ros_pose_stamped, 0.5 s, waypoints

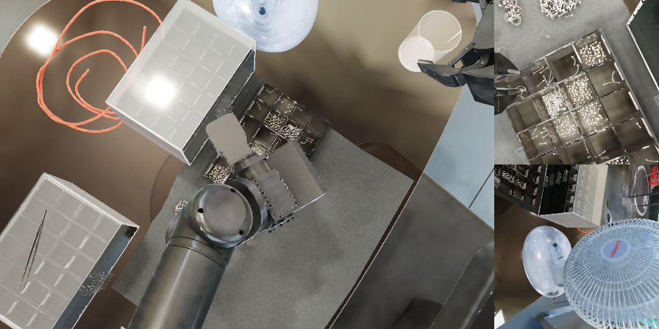R 196 -349 234, 82 10 -56, 14 -99 4, 105. L 254 -26 47, 0 0 -100, -45 -90 0, 13. Camera 234 52 976, 9 -13 -99, -84 -55 0
right_pose: {position: {x: 0.1957, y: -0.3488, z: 0.2340}, orientation: {x: -0.880, y: -0.072, z: -0.468, w: 0.017}}
right_gripper: {position: 0.1046}
left_pose: {position: {x: 0.2545, y: -0.0264, z: 0.0469}, orientation: {x: 0.973, y: -0.229, z: -0.002, w: 0.001}}
left_gripper: {position: 0.0128}

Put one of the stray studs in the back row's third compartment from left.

right_pose: {position: {x: 0.1959, y: -0.3490, z: 0.2342}, orientation: {x: -0.881, y: -0.072, z: -0.468, w: 0.016}}
left_pose: {position: {x: 0.2939, y: 0.0053, z: 0.0418}, orientation: {x: 0.919, y: -0.393, z: 0.001, w: -0.001}}
left_gripper: {position: 0.0131}
